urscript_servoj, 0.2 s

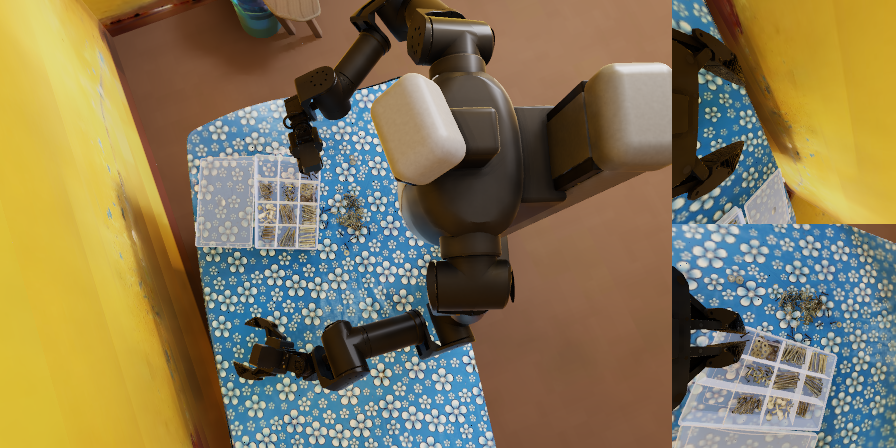R joints -15 -46 46 -120 27 36 75, 300 -135 54, -8 31 -95, 97 23 -1, 12. L joints 6 8 19 -116 -13 46 -42, 495 337 128, 79 -21 -57, -28 -96 -2, 92. Camera 237 271 1433, 0 -18 -98, -100 3 0
servoj([-0.2614, -0.8053, 0.8081, -2.0866, 0.4766, 0.6331, 1.3153]) # right
rq_move(223) # right
servoj([0.1088, 0.1445, 0.3263, -2.0173, -0.2221, 0.8066, -0.7272]) # left
rq_move(0) # left

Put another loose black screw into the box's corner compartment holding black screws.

servoj([-0.3604, -0.7044, 0.9792, -2.1297, 0.6346, 0.6603, 1.4264]) # right
rq_move(225) # right
